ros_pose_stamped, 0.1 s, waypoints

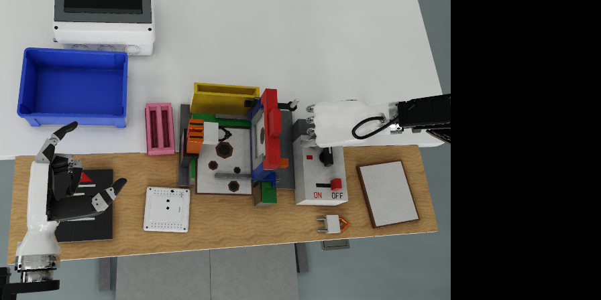R 388 -111 85, -29 -9 -95, -33 95 1, 36, tips -113 111 152, -125 171 165, -106 114 121, -122 112 104, -143 110 95. L 316 287 221, 57 -76 31, 79 62 5, 96, tips 45 84 183, 45 208 189, 52 125 145, 71 129 131, 93 133 126. Camera 153 203 774, 29 -17 -94, -4 -98 17
right_pose: {position: {x: 0.3885, y: -0.1112, z: 0.0854}, orientation: {x: 0.164, y: -0.974, z: 0.021, w: 0.154}}
right_gripper: {position: 0.0364}
right_thumb: {thumb_x: -0.1126, thumb_y: 0.1115, thumb_z: 0.1518}
right_index: {index_x: -0.1252, index_y: 0.1707, index_z: 0.1649}
right_middle: {middle_x: -0.1063, middle_y: 0.1141, middle_z: 0.1210}
right_ring: {ring_x: -0.1221, ring_y: 0.1121, ring_z: 0.1042}
right_little: {little_x: -0.1435, little_y: 0.1101, little_z: 0.0954}
left_pose: {position: {x: 0.3160, y: 0.2872, z: 0.2212}, orientation: {x: 0.274, y: 0.519, z: -0.341, w: 0.734}}
left_gripper: {position: 0.0960}
left_thumb: {thumb_x: 0.0446, thumb_y: 0.0841, thumb_z: 0.1828}
left_index: {index_x: 0.0448, index_y: 0.2082, index_z: 0.1893}
left_middle: {middle_x: 0.0523, middle_y: 0.1247, middle_z: 0.1446}
left_ring: {ring_x: 0.0706, ring_y: 0.1295, ring_z: 0.1312}
left_little: {little_x: 0.0927, little_y: 0.1332, little_z: 0.1258}

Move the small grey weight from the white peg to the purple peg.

right_pose: {position: {x: 0.3894, y: -0.1123, z: 0.0706}, orientation: {x: 0.167, y: -0.973, z: 0.025, w: 0.154}}
right_gripper: {position: 0.0423}
right_thumb: {thumb_x: -0.1123, thumb_y: 0.1120, thumb_z: 0.1517}
right_index: {index_x: -0.1250, index_y: 0.1700, index_z: 0.1650}
